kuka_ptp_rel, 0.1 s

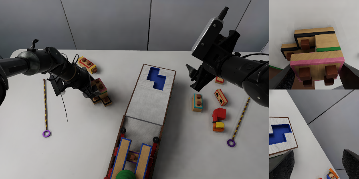R joints 25 72 -50 -23 14 -21, 362 -166 278, 82 27 -51, 56 -53 63, 69. L joints -8 114 -69 -40 38 -101, 406 164 67, 25 -40 -88, 84 54 -1, 63. Camera -35 5 665, 58 1 -81, 1 -100 0

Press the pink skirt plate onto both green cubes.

R: PTP_REL {A1 -0.70, A2 2.29, A3 -0.86, A4 1.29, A5 2.22, A6 4.51}
R: GRIP(50.0)
L: PTP_REL {A1 0.00, A2 -1.16, A3 -0.98, A4 1.60, A5 2.28, A6 -1.56}
L: GRIP(49.9)
